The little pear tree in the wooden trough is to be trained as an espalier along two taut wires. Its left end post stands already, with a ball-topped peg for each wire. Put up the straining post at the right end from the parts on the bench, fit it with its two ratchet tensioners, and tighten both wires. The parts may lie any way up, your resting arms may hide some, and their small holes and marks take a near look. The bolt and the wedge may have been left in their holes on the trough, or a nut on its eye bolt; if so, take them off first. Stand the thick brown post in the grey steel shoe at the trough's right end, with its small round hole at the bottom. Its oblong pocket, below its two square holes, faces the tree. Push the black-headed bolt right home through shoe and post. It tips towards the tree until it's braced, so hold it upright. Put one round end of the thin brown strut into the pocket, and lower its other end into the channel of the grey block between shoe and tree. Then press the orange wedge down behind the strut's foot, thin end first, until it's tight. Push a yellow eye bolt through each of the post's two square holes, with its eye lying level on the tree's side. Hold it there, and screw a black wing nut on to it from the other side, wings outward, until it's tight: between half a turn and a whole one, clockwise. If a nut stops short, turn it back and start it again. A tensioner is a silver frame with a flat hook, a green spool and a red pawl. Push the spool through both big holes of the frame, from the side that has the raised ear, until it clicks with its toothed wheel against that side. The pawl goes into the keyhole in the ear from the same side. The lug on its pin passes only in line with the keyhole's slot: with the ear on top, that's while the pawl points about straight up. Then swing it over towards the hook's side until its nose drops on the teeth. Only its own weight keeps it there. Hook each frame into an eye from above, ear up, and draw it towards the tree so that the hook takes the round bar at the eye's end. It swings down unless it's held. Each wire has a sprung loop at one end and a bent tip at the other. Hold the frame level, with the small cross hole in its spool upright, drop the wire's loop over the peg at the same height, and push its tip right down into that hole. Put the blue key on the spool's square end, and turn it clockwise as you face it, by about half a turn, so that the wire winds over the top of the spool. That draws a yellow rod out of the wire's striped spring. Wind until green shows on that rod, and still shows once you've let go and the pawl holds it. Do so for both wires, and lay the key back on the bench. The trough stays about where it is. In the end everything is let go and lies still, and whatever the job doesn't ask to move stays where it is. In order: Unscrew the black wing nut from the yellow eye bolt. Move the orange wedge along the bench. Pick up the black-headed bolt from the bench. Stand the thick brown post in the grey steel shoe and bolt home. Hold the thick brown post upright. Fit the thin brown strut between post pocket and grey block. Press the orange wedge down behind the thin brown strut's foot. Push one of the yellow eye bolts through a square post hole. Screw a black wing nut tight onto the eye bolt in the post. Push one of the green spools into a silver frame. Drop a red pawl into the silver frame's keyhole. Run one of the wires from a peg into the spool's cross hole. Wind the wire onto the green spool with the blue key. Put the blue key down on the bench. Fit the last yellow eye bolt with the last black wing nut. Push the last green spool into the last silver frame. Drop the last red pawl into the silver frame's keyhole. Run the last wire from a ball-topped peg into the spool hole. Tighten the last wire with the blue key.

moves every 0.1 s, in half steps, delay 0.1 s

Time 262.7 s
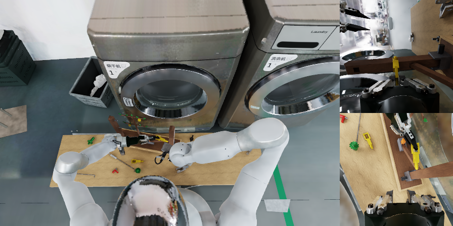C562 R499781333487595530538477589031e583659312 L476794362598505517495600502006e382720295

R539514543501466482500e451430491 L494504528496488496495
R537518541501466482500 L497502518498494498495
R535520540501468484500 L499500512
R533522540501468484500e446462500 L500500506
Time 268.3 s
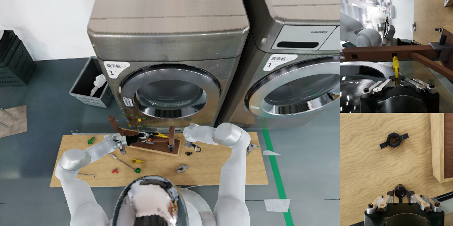C562 R535846378508597525407499536025e564697323 L475795367597503524497600498006e385718299

R502498502500500500476
R500498502500500500476
R500498502500502500476
hold
hold
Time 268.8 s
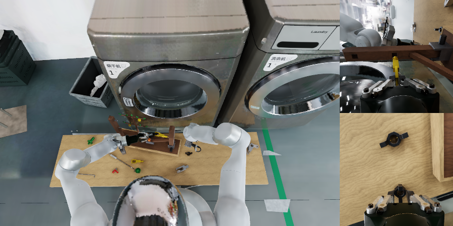C562 R535846378508597524407499536025e565697323 L475795367597503524497600498006e385718299

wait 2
R498476494502498502490
R497452488506496506490
R492444475509494513490
R491450457511490517490
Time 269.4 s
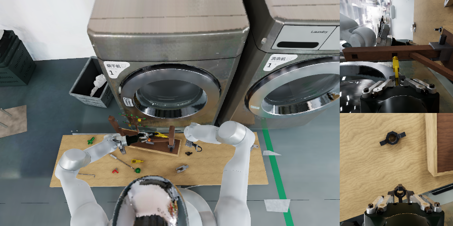C562 R533837378503595530406492534025e571691322 L475795367597503524497600498006e385718299

R488454447515488521490
R488454443518486525490e591472458
R488458443518486527490e591484452
R490460447518488527490
